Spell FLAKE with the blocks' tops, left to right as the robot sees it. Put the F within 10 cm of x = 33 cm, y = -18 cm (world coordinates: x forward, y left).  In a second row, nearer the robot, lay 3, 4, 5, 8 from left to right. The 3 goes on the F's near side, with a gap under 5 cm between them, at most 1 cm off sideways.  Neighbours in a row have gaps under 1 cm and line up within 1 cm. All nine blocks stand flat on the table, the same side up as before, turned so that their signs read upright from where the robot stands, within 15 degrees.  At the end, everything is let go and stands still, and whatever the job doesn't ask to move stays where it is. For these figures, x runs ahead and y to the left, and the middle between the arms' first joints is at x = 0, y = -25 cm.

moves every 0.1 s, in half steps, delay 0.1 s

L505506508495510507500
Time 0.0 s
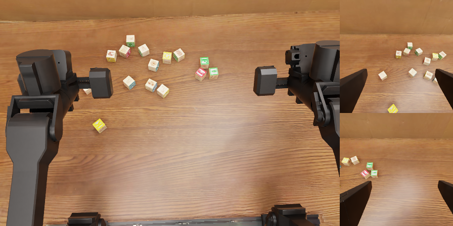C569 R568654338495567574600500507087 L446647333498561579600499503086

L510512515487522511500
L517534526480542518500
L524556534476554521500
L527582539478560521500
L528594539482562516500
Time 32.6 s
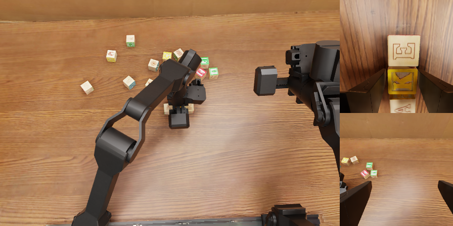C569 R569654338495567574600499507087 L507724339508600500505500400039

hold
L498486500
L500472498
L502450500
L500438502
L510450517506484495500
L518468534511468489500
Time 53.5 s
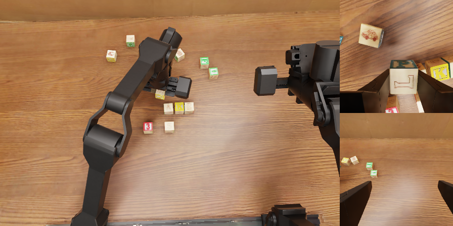C569 R569654338495567574600499507086 L492711346501600503595500469026

L495508476504602500500
L495508476504602500500
L495510476504600500500
L495510476506596497500
L498508482506576497500
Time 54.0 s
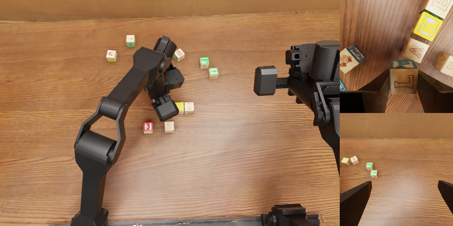C569 R569654338495567574600499507086 L490713340506600501537498407026

L497506488504556500500
L500500496502526500500
L500500498500508500500
hold
hold
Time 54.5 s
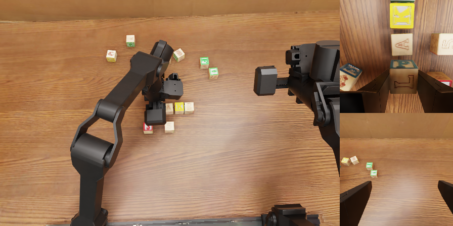C569 R569654338495567574600499507086 L490714338508600500505499400026

hold
L500518500
L500536500
L498546500
L498544500
L500528500
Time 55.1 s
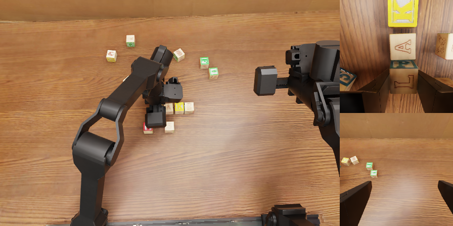C569 R569654338495567574600499507086 L490720338508600500505499400026

L500516500
L500506498500500500514
L500502498500500498514
L500500500500500500510
hold
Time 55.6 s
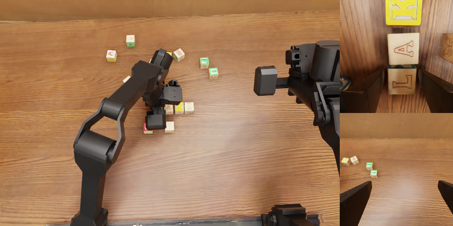C569 R569654338495567574600499507086 L490724338508600500505499400041

hold
hold
hold
L500484500
L500470498
L498452500
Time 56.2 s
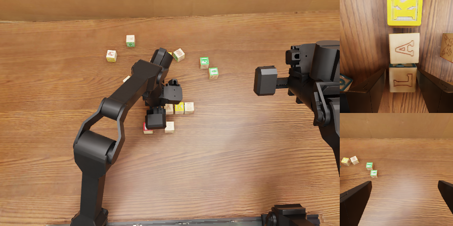C569 R569654338495567574600499507086 L490722338508600500505499400040

L500442500
L484450518504514502512
L467466532504530504512
L438488557505554508500
L418498574505570511500
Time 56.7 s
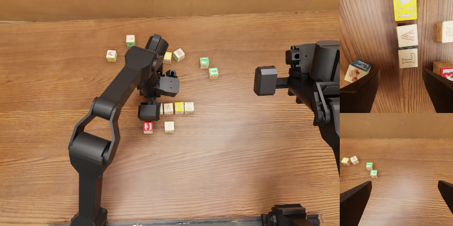C569 R569654338495567574600499507086 L486712342508600500491501400053

L408506581505578511500
L411506582503578512500
L431504564503562510500
L449504546501544508500
L478504523500520504500
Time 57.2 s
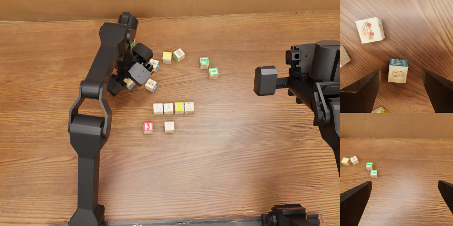C569 R569654338495567574600499507086 L466713360501600500436500423052

L493500509500508500500
hold
hold
hold
hold
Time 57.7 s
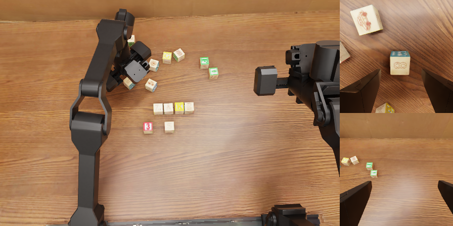C569 R569654338495567574600499507086 L464714362500600500432500427052

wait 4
L500520502
L498542502500502502500
L500548502
L500542502
L500528500
L500518500
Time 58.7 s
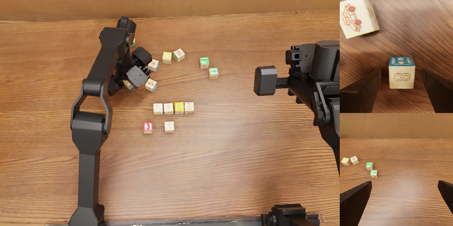C569 R569654338495567574600499507086 L464722362500600500431500427052

L500508500500500500495
L500502502500500500495
L500502500500500500490
L502500500500502500490
L502500500500502500490
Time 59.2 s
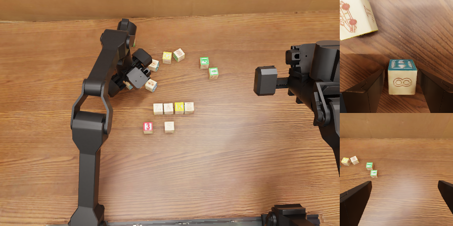C569 R569654338495567574600499507086 L464724362500600500431500427037

L500500500500500500490
L500500500500500500490
L500500498500500500490
L500500500500500500495
L500502500498500500495
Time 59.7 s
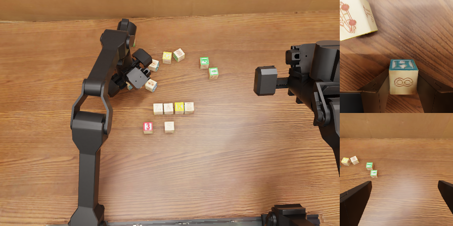C569 R569654338495567574600499507086 L464724362500600500431500428027

L500482500500500500495
L500464498500500500505
L500442500504500500500
L500428500506500499500
L516442484504492498500
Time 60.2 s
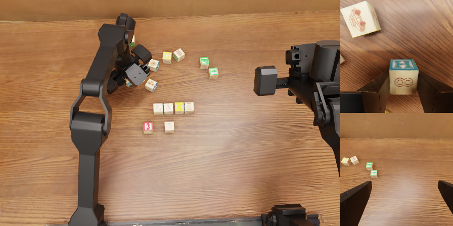C569 R569654338495567574600499507086 L464716362500600500431500428027

L533462470504482498500
L562486447502468498500
L581500431498458496500
L590510422496454496500
L592510421496452496500
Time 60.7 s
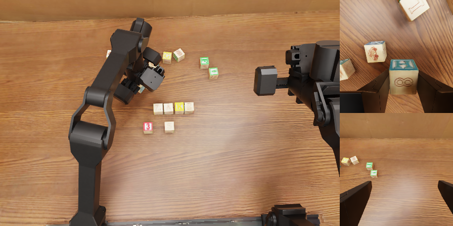C569 R569654338495567574600499507086 L477710351500600502450502414027

L592512419496452496500
L593512417496452498500
L592514419498452498500
L590514422498452498500
L568512440498464498500
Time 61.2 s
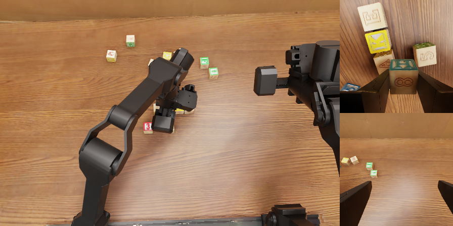C569 R569654338495567574600499507086 L500713330500600500489500401027

L549508456498474498500
L524504479498488500500
L507500493
hold
hold
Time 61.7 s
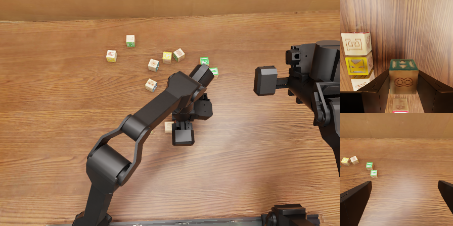C569 R569654338495567574600499507086 L508714323500600499505499400027

hold
hold
L502518500
L502540500
L502546500
L500540500
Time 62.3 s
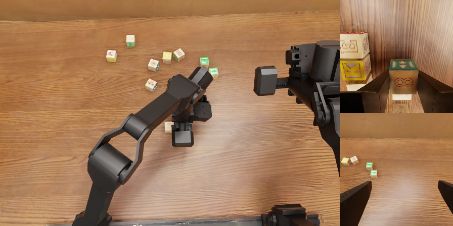C569 R569654338495567574600499507086 L508719323500600499505499400027

L500526500
L500516502
L502504502502500500514
L500500500502500500514
L502498502500500500509
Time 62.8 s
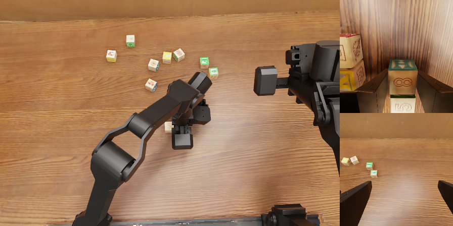C569 R569654338495567574600499507086 L508724323500600499505499400031

L500500500
hold
hold
hold
L500484498
L498470500
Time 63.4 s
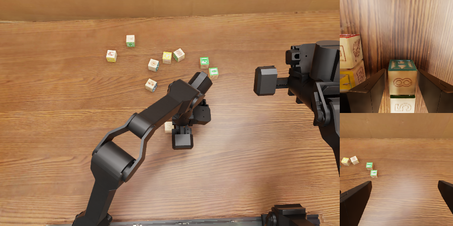C569 R569654338495567574600499507086 L508724323500600499504499400039

R491504511494500501495 L500452502
R482508520488498501495 L500440500
R462526536478496502490 L476436499503488494520
R451542548472496503495 L453434497505476487520
R446564554468496502490 L413430496506458481509
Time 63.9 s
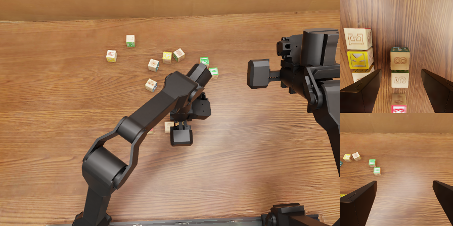C569 R563657344493575566600501509072 L505711322502600501509501400056

R446576556468496500490 L391424494509446475500
R446592558468498498490 L372426492511440473500
R444600559468498498496 L371428494515440472500
R446612558467498496491 L371432494517440474500
R446622556467496496500 L371436494517440476500
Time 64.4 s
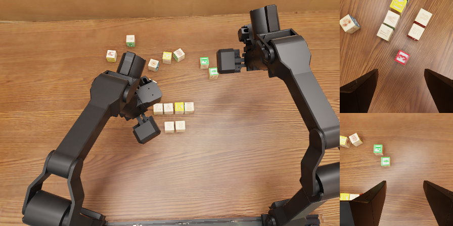C569 R550680358493590542599502510049 L477692321519597516555503416059

R446630554469496495500 L370444492520442478500
R448632556471498493500 L370450492522444479500
R459608545477498494500 L370460492522446481500
R469582532481498496500 L373466494522448483500
R486540516492500497500 L401480495519460488500
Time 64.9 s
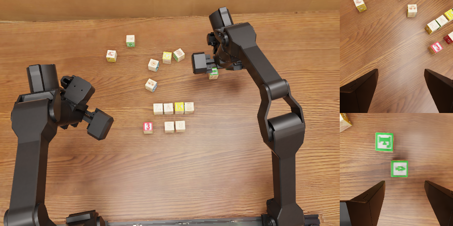C569 R538711369498598519599500513051 L444680320521587544589502454059

R494512505 L429490496513470492500
L468496498508486495500
L488496501
L502500502
L500498500
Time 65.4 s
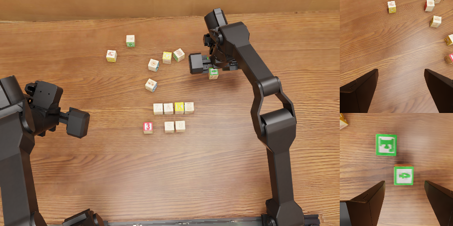C569 R537714370499599516599499513051 L432677320517582555596500471059

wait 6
R498518504
R499540510500498502500
R501548512
R499542510
R499528506
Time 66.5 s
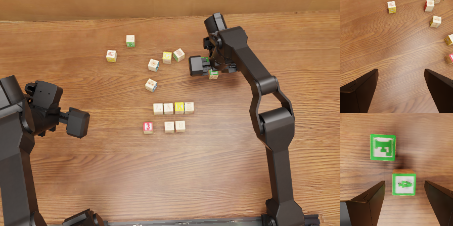C569 R537721372498599517599500513051 L432677320517582555596500471059

R498516504
R498510502500500500495
R500504500500500500495
R500498502500500500490
R500500500500500500490
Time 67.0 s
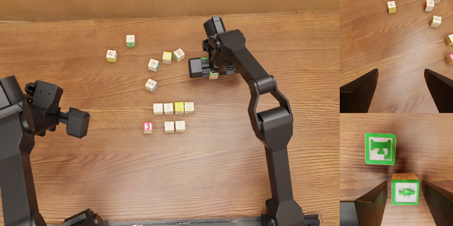C569 R537724372498599517599500513042 L432677320517582555596500471059

R500498502502500500490
R502502500500500500490
R500498502500500500490
R498498502500500500490
R500500500500500500490
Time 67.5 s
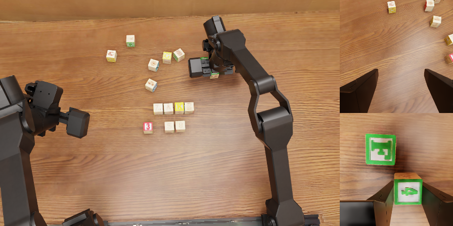C569 R537724372498599517599500513027 L432677320517582555596500471059

R498502500500500500490
R500500500500500500495
R500500500500500500495
R500482500500500500495
R500464498500500500505
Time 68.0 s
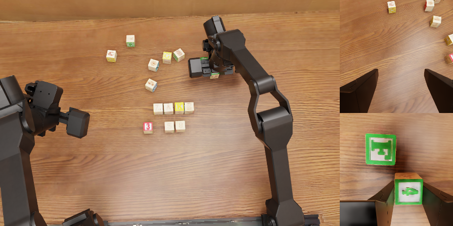C569 R537724372498599517599500513026 L432677320517582555596500471059

R502440498
R500428498
R484444480500484500500
R466462462500468498500
R434488431498442496500
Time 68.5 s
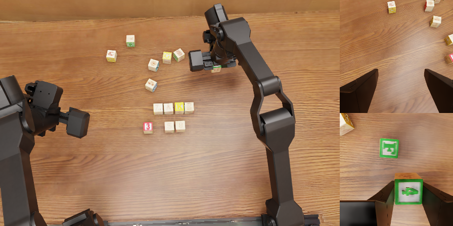C569 R535711370497599516598499519026 L432677320517582555596500471059

R416502411498424496500
R404510396500412498500
R404512394500410498500
R404512394500410498500
R404512396502412500500
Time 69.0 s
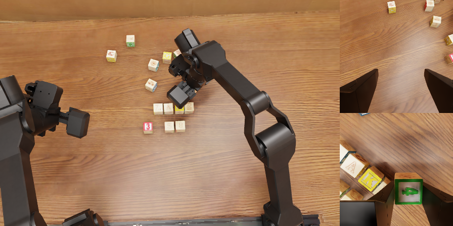C569 R513711347489599509564500577026 L432677320517582555596500471059

R404512396502414502500
R408514400502414502500
R429512421502432502500
R447508443502452502500
R475504473500478500500
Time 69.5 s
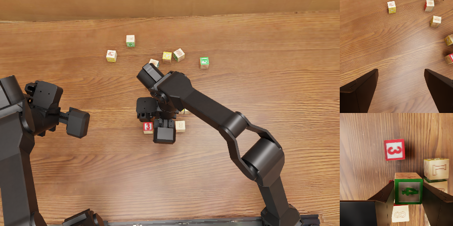C569 R492714323484599500500500600026 L432677320517582555596500471059

R493502491500492500500
hold
hold
hold
hold
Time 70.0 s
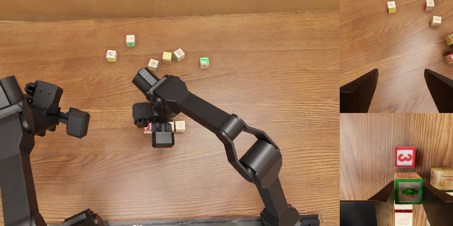C569 R490714321483599499494500600026 L432677320517582555596500471059

R498518500
R498538496
R500546498
R500544500
R500528502
R500518500
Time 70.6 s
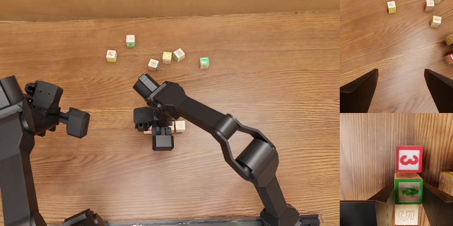C569 R490723321483599499493500600026 L432677320517582555596500471059

R502508500498500500516
R500502500500500500516
R502502500500500498510
hold
hold
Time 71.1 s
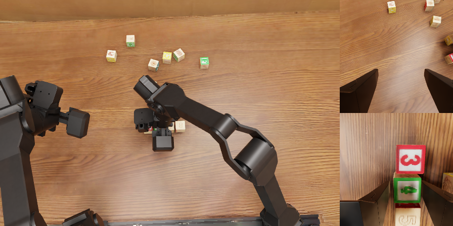C569 R490724321483599499493500600040 L432677320517582555596500471059

hold
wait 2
R500486500
R500470500
R502452502
R502440500
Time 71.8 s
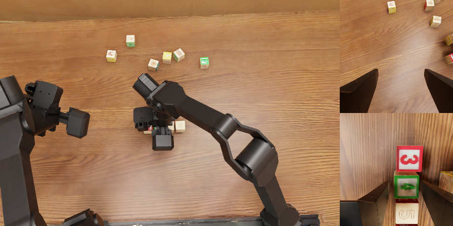C569 R490720321484599498493501600040 L432677320517582555596500471059

R517450522502518502512
R531468545502534502512
R555488580504562502500
R570494607507578505500
R582500622509590507500
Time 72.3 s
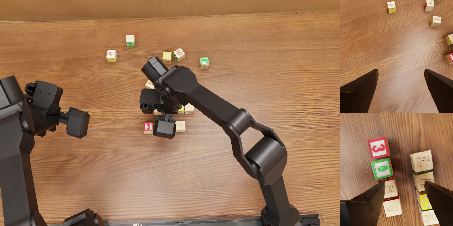C569 R497712332483598506523498597051 L432677320517582555596500471059

R582502624509590509500
R584502623509590511500
R584502623509592513500
R582502622512590515500
R580500618512588515500
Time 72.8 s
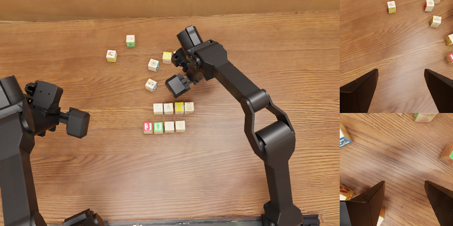C569 R518713363489596527586496551051 L432677320517582555596500471059

R564502589509568513500
R548500567507550509500
R522502532504524504500
R507500511502508502500
hold
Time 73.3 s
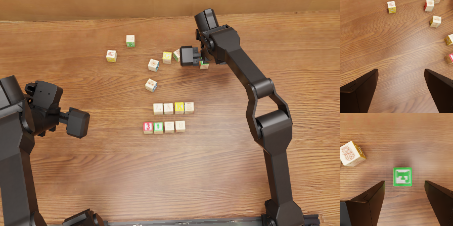C569 R529714380497593537600500508051 L432677320517582555596500471059

hold
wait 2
R499520508
R498542516
R496546519
R498542518
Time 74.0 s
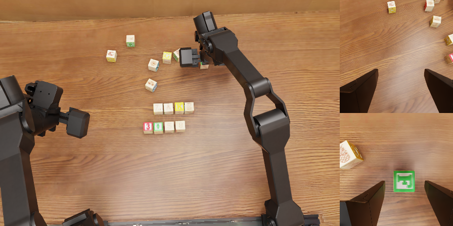C569 R529719382497593537600500508051 L432677320517582555596500471059

R500526514
R499518508
R498506504500500500495
R498500502500500500495
R500500500500498500490
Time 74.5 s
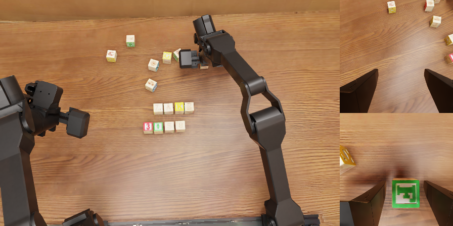C569 R529724384497593537600500508046 L432677320517582555596500471059

R500502500500498500490
R498500500500500500490
R498498500500500500490
R500500500500500500490
R500502500500500500490
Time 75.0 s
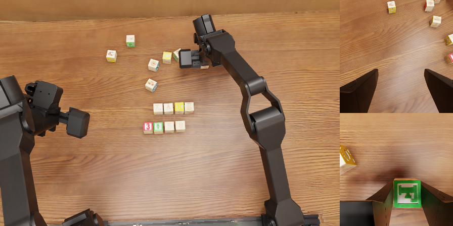C569 R529724384497593537600500509028 L432677320517582555596500471059

R502500500500500500490
R500500500500500500490
R498502500500500500495
R500500500500500500495
R500482500500500500495
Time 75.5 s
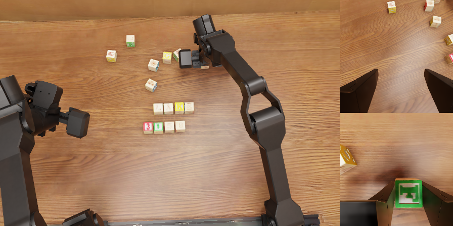C569 R529724384497593537600500509025 L432677320517582555596500471059

R502464500500500500505
R502442498
R500428498
R482444480500484498500
R462462464500466498500
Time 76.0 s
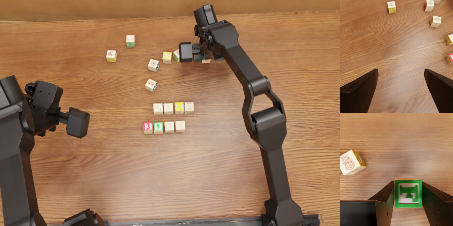C569 R529713384497593536600500509026 L432677320517582555596500471059

R430492433495438494500
R408502414493420495500
R397510403495410494500
R394510401498408496500
R399512403500408498500
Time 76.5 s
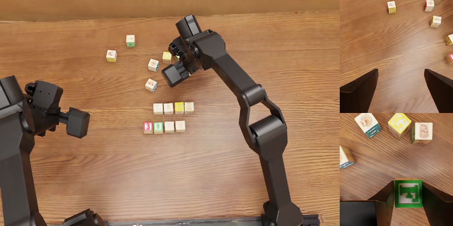C569 R509710365480595525576499565026 L432677320517582555596500471059

R396514401500408500500
R399514403502410504500
R401514404503414506500
R423512424503432506500
R444508446502450504500
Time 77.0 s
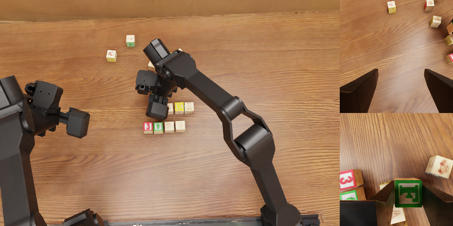C569 R484713342465594503509501600026 L432677320517582555596500471059

R473504475500476502500
R491502493500492502500
hold
hold
hold
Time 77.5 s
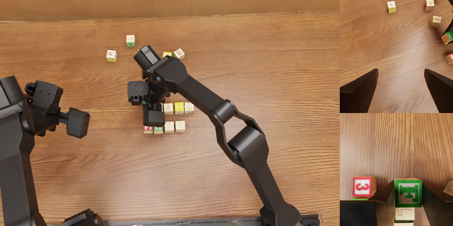C569 R479715337463593497493500600026 L432677320517582555596500471059

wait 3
R500516502
R498536500
R498546498
R500544500
R500528500
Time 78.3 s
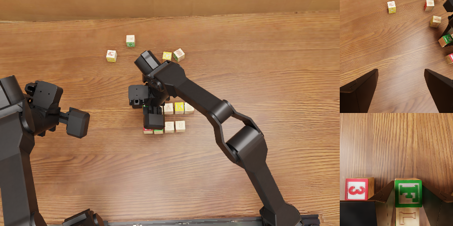C569 R479721336463593497493500600026 L432677320517582555596500471059

R498518500
R500508500500500498516
R500502498500500498516
R500500500500500500510
hold
